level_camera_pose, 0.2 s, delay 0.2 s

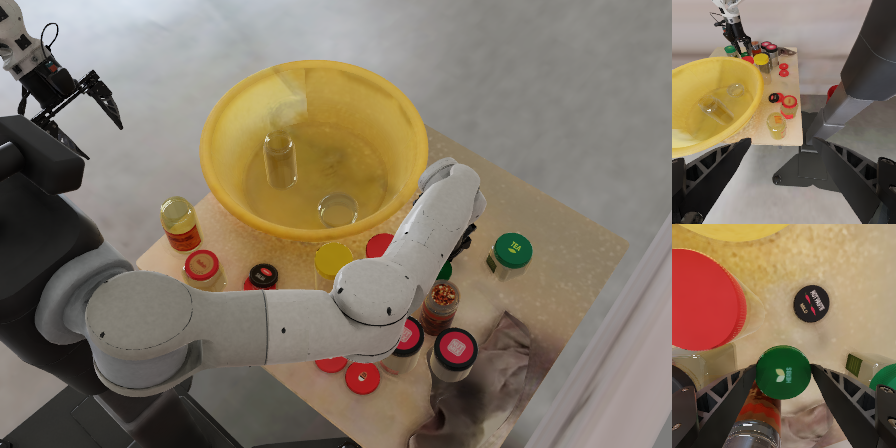R 196 1155 612, 0 100 0, 87 0 49, 66. L -429 954 770, 54 74 -40, -59 0 -81, 81. Camera 1248, 0 85 52, 100 0 0
R549789403500600500587500549066 L393739442554574460441500419081

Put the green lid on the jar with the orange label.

R548783403500600500587500549025 L391737444554574461441500419082
